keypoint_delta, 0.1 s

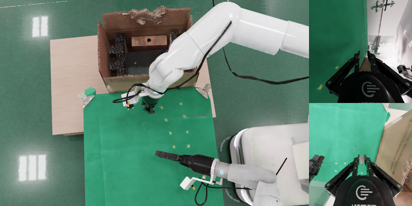R -39 1191 283, -18 98 -3, -22 -1 97, 19. L 23 1236 87, -88 41 25, -39 -91 11, 29. Camera 1327, 0 97 24, 100 0 0

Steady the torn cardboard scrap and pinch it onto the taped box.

R500471511497500507504501499 L501500499498497502501505501
